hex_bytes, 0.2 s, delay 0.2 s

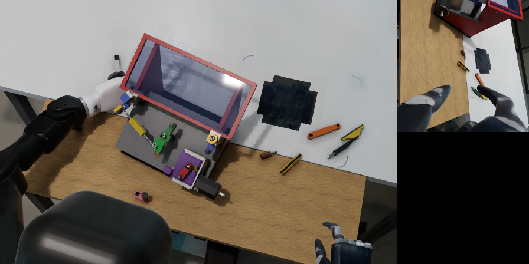R 247 1097 274, -27 60 75, 27 -70 66, 34, tips 2 88 169, 1 141 182, -12 97 120, -32 101 120, -51 103 119. L -214 1308 746, -10 49 87, 100 5 8, 11, tips -13 112 155, -13 152 160, 5 116 106, 20 117 104, 41 119 105. Camera 1315, 0 91 41, 100 0 0

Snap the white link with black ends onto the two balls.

8008008008008008009188008008008008008008008008008008008008008008008417E57CD7FB802800FFF800800800800800800800800800800800800800800800
